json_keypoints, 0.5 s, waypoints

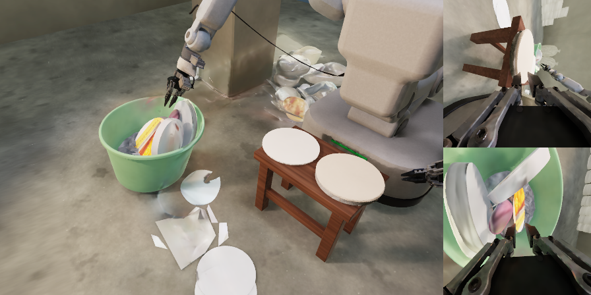R 467 -624 15, 54 -9 -83, 81 -22 55, 22. L 209 238 64, 45 -79 -42, 21 -36 91, 15. Camera 1022 328 698, -51 -56 -65, -74 67 0
{"right": {"points": [401.4, -612.5, 115.4, 449.9, -619.4, 3.8, 483.4, -628.4, 26.7]}, "left": {"points": [155.7, 332.6, 114.1, 213.1, 231.5, 79.7, 205.8, 244.2, 48.0]}}

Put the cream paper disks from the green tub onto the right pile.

{"right": {"points": [306.1, -660.5, 178.5, 328.4, -639.4, 60.6, 367.4, -650.0, 73.7]}, "left": {"points": [155.6, 332.5, 114.0, 213.2, 231.3, 80.0, 205.7, 244.2, 47.7]}}
